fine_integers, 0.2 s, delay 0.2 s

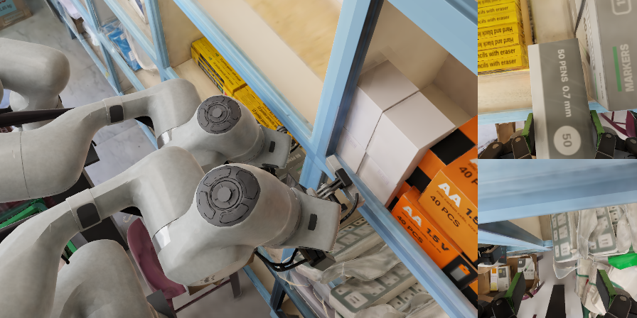R 349 -355 275, 46 0 -89, 0 -100 -1, 88. L 399 -141 93, 35 4 -94, 3 -100 -3, 68. Camera 98 -555 1050, 24 43 -87, 87 -49 0
34905,-35476,27550,-30463,32,-7477,8753,39946,-14071,9332,-30551,-327,-5516,6831

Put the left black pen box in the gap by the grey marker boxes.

34906,-35476,27554,-30462,34,-7478,8756,39813,-14057,9213,-30558,-321,-5426,8369
